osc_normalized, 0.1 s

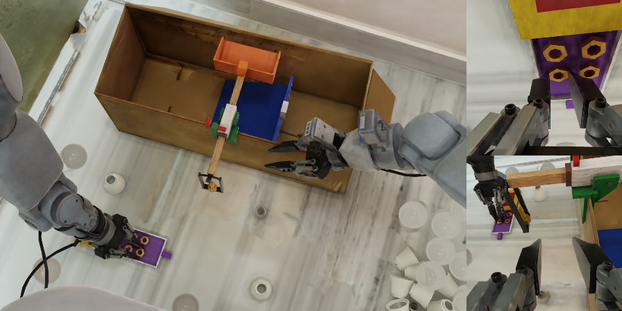R 423 8 229, -16 80 -57, 99 9 -14, 31. L 201 230 16, -5 -43 -90, 99 -12 0, 18. Camera 110 -14 1211, 29 9 -95, 30 -95 0

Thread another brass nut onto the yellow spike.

[0.000, 0.000, 0.000, 0.000, 0.000, 0.000, 0.37, -0.006, -0.008, 0.067, 0.000, 0.000, 0.000, 0.93]
